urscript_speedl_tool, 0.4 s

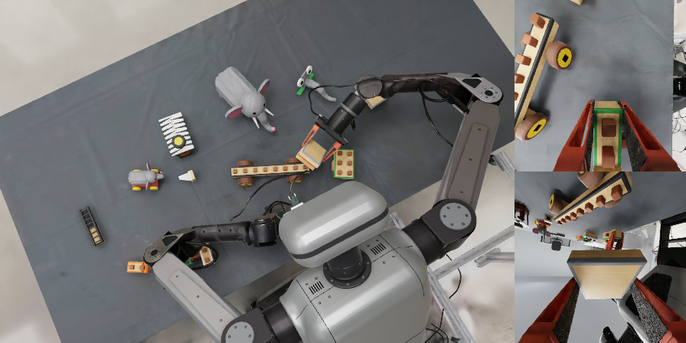R 162 1086 289, -60 42 -68, 79 14 -60, 63. L 83 1209 115, 31 91 27, 45 11 -89, 31. Camera 1281, 0 98 21, 100 0 0

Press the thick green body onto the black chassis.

speedl(in_tool([0.007, -0.001, 0.035, -0.01, -0.04, 0.03]), a=5) # right
rq_move(124) # right
speedl(in_tool([0.040, -0.022, -0.012, 0.03, 0.11, 0.44]), a=5) # left
rq_move(206) # left
